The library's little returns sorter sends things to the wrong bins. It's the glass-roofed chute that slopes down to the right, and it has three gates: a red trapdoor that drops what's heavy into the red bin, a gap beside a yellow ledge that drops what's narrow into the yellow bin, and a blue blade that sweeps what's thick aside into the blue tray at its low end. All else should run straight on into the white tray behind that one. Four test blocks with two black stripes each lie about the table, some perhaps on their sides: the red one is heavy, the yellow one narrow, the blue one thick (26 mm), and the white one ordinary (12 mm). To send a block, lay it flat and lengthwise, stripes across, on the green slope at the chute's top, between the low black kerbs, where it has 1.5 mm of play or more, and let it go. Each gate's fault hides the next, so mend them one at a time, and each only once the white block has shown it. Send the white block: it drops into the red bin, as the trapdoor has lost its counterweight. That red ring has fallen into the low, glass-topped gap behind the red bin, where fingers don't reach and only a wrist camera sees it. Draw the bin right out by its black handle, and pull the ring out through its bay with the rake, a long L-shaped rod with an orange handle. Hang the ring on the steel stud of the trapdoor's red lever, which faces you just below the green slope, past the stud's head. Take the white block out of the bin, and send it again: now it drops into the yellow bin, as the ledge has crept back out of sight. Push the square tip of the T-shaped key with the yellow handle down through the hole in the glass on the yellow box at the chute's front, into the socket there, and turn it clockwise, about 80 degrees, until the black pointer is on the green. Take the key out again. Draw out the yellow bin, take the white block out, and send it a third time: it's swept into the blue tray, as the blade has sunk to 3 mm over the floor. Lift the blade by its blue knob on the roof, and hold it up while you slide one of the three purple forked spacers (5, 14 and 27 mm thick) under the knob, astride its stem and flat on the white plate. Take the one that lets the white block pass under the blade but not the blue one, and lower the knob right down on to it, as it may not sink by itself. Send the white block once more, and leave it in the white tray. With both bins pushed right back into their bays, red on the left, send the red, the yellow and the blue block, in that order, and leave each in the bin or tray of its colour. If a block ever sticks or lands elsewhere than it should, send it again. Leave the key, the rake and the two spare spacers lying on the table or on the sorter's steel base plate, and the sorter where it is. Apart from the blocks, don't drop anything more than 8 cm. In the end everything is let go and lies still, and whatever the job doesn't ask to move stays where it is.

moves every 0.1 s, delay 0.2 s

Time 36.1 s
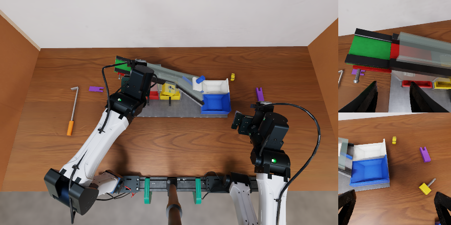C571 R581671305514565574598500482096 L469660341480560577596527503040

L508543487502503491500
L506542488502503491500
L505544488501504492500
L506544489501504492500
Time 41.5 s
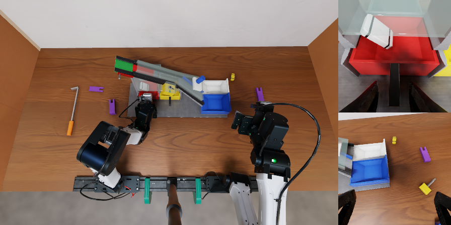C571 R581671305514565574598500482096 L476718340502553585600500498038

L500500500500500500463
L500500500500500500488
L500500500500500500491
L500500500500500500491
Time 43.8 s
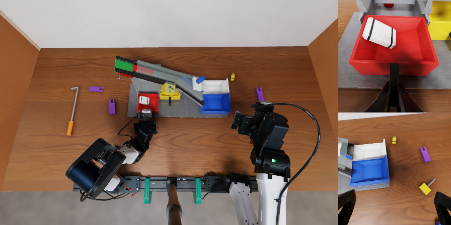C571 R581671305514565574598500482096 L476718319502553585600500497010

L497500483
L496500483
L496500486
L495500489
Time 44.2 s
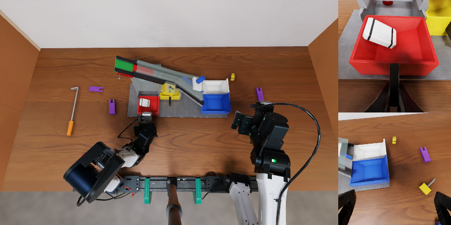C571 R581671305514565574598500482096 L476718316503553585600500496010

L495500491
L494500491
L494500492
L495500492
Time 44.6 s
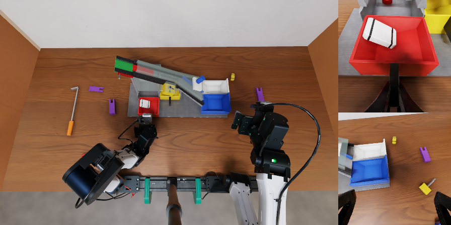C571 R581671305514565574598500482096 L476718315503553585600500496010

L495500495
L496500497
L497500498
L498500499
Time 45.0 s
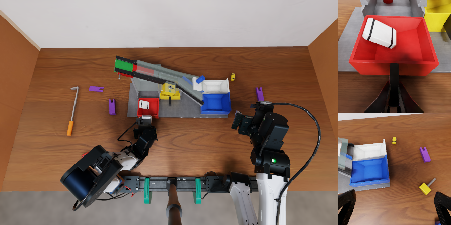C571 R581671305514565574598500482096 L476718313503553585600500496010

hold
hold
hold
L499493496
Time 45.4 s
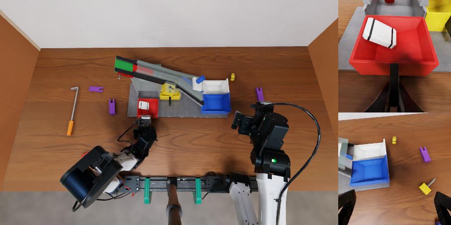C571 R581671305514565574598500482096 L475718313502552585600500497010

L500487492499501500491
L507486485500505499491
L515486481501510497491
L527489478502516495491
L535490477502520493491
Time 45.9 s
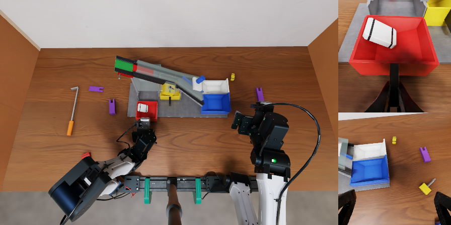C571 R581671305514565574598500482096 L474717308503556583600502495010

L530492485502516494491
L534487488503516492491
L539481488505517491491
L538481490505516491491
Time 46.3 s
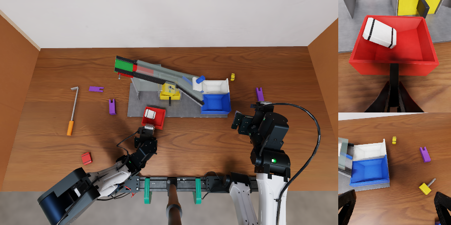C571 R581671305514565574598500482096 L481717300518556581598498480010

L540477491505515490491
L541474491505515490491
L542470492506515489491
L552459491508516485491
